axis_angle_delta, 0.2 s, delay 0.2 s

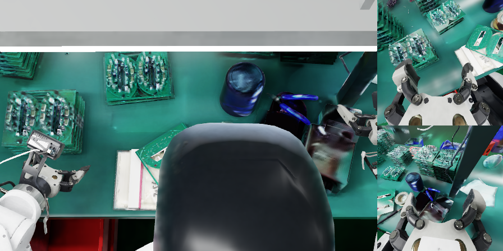R 452 -349 279, 92 25 -29, 27 -96 2, 120. L 356 319 164, 79 -26 -56, -40 -91 -13, 107. Camera 8 33 1194, 38 0 -92, 0 -100 0

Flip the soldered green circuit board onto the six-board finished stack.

left position: -0.5 -4.1 -2.5; rotation: 0.61 -0.35 -0.72 17.8; gripper: 7.5
